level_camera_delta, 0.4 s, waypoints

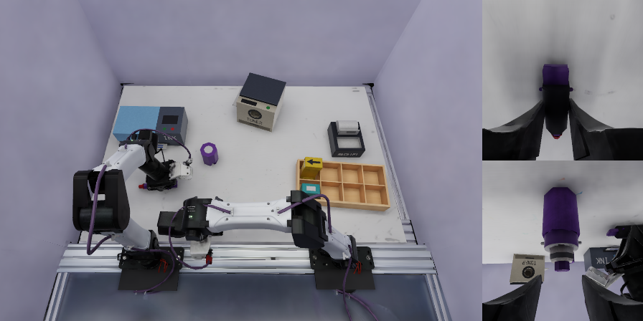R -111 821 294, -2 87 49, -100 -2 0, 58. L -289 934 401, 25 97 2, 9 -1 -100, 32. Camera 957, -1 88 47, 100 1 0

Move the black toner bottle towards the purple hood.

R501500500499500499499 L533454523502489500468
